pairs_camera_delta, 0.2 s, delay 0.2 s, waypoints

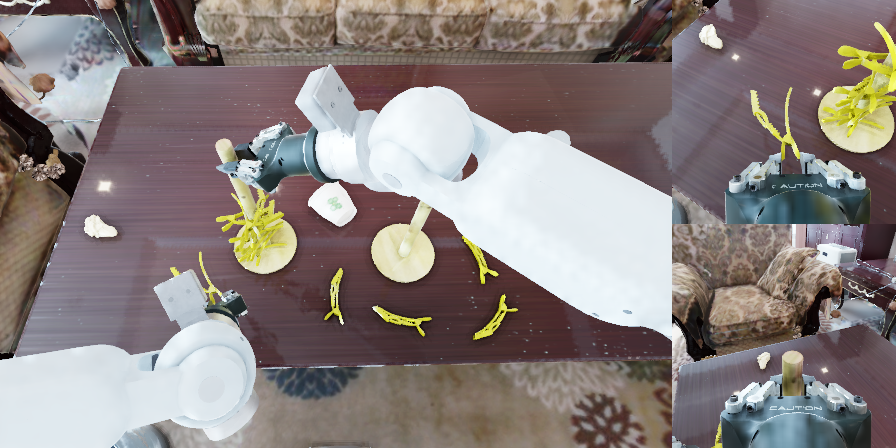R -159 -89 503, -81 -4 58, 34 -84 42, 22. L -211 136 627, -28 -4 96, 86 -45 23, 24. Camera 707, 1 -45 -89

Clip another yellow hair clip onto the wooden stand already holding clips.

R: position x=+0 y=+0 z=+0 rotation rx=-0.3 ry=-0.1 rz=-0.2 grip=-13 | L: position x=+8 y=-9 z=-60 rotation rx=+1.0 ry=+5.1 rz=+10.7 grip=-11
